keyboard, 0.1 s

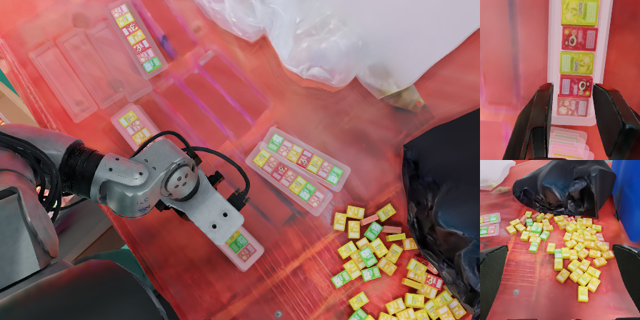R 73 762 -127, 72 32 62, 65 -2 -76, 82. L -54 900 107, 20 96 -18, -70 2 -72, 30. Camera 933, 0 98 19, 100 0 0

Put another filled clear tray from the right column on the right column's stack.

L> z14
